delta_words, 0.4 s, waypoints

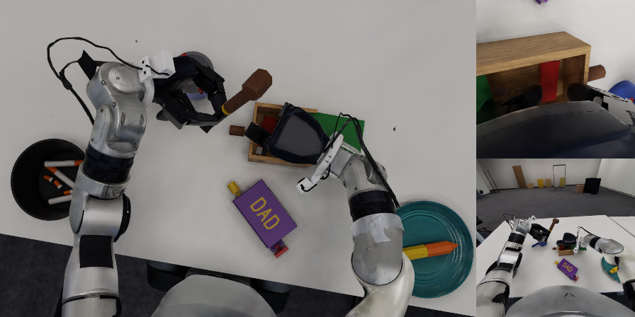R 59 699 116, -32 92 23, -92 -36 16, 26, tips -20 63 119, -20 104 119, -53 46 56. L -32 570 120, 74 19 -64, 49 50 71, 13, tips 6 74 122, 12 103 120, 51 52 62. Camera 751, 0 99 10, 100 0 0

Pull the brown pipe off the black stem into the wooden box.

R right 3 up 43 near 4 tipaway 3 cw 1 open 9t500499500 L right 0 tipaway 0 close 13t500500500i500500500
